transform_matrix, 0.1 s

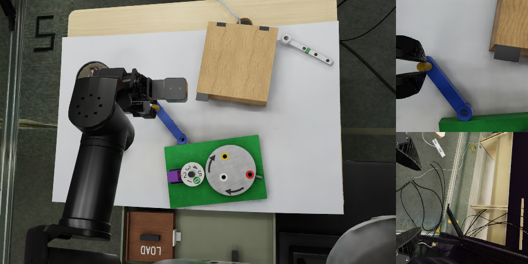R 486 -335 195, 79 22 -57, 27 -96 0, 92. L 297 479 44, 0 0 -100, -100 -1 0, 15. Camera 147 216 865, 10 17 -98, 3 -99 -17
right matrix: 0.549 0.271 0.791 0.486 0.153 -0.963 0.224 -0.335 0.822 -0.002 -0.570 0.195; gripper: 0.092
left matrix: 0.005 -1.000 -0.003 0.297 -1.000 -0.005 0.002 0.479 -0.002 0.003 -1.000 0.044; gripper: 0.015

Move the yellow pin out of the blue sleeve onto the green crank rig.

left matrix: -0.001 -1.000 0.002 0.312 -1.000 0.001 -0.006 0.459 0.006 -0.002 -1.000 0.044; gripper: 0.000
